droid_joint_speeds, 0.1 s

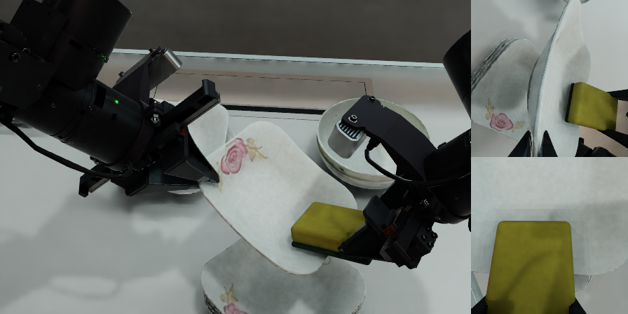R joints 19 85 80 -67 -29 -34, 271 -125 190, 7 55 -83, 85 -47 -24, 47. L joints -33 89 84 -48 25 -48, 302 29 220, 19 -65 -73, 6 -73 68, 8. Camera -25 -28 609, 67 5 -74, 8 -100 0

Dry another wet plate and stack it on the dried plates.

[-0.22, -0.05, 0.20, -0.37, -0.06, -0.25, 0.97, -0.01, 0.00, 0.00, -0.01, 0.01, 0.00, 1.00]
